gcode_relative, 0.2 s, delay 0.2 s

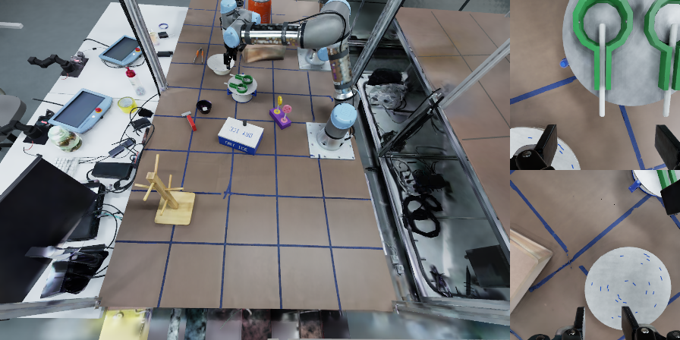R 601 -217 261, -1 0 -100, 63 78 -1, 36. L 584 -28 171, 0 0 -100, 33 94 0, 87. Camera 467 1124 1014, -4 -47 -88, -100 -2 5

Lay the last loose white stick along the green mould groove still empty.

T1 G91 G1 X0.0 Y0.0 Z0.0 A0.0 B0.0 C0.0 S35.7
T2 G91 G1 X0.0 Y0.1 Z1.2 A0.0 B0.0 C0.0 S87.5
